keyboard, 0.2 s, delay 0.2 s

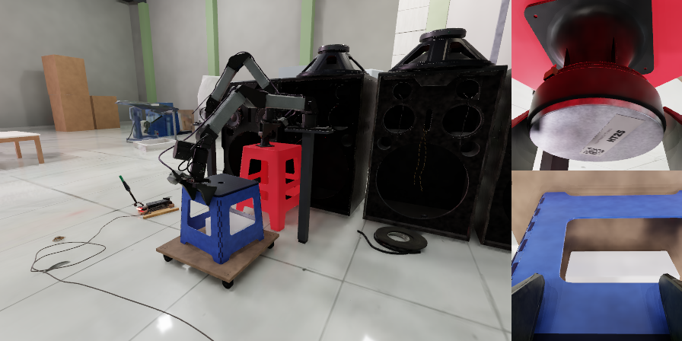R -222 362 969, -19 95 -23, -76 0 64, 87. L 44 169 1539, -2 100 0, 18 0 -98, 87. Camera 684, 0 24 97, 100 0 0

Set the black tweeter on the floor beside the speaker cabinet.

R> d2 w2 q1 L> r8 x35
